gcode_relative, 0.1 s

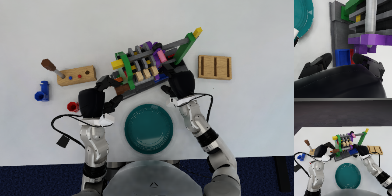R 351 -51 55, 36 58 -73, 77 25 59, 45, tips -14 53 126, -15 108 124, -48 41 56. L 292 95 141, 45 -65 -61, 85 11 52, 25, tips 8 60 123, 10 93 130, 47 35 55. Camera 155 15 692, 20 -1 -98, -3 -100 1

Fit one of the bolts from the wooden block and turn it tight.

T1 G91 G1 X0.0 Y0.0 Z0.0 A0.0 B0.0 C0.0 S50.5
T2 G91 G1 X0.0 Y0.0 Z0.0 A1.5 B-3.8 C-0.5 S2.6
